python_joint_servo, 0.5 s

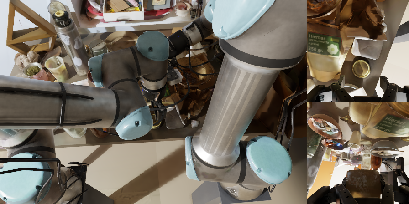R joints 81 -79 115 -73 -35 -159, 390 -14 186, -32 88 -34, -90 -39 -17, 66. L joints 16 -94 130 -126 -90 -182, 238 -31 101, 0 1 -100, -95 -32 -1, 78. Camera -123 -10 724, 53 -3 -85, -8 -100 -1
right.servo_j([1.406, -1.371, 2.009, -1.277, -0.611, -2.782])
right.gripper.move(0.066)
left.servo_j([0.282, -1.635, 2.265, -2.198, -1.562, -3.185])
left.gripper.move(0.078)

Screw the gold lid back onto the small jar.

right.servo_j([1.434, -1.366, 2.021, -1.315, -0.589, -2.570])
right.gripper.move(0.026)
left.servo_j([0.277, -1.545, 2.335, -2.359, -1.565, -3.211])
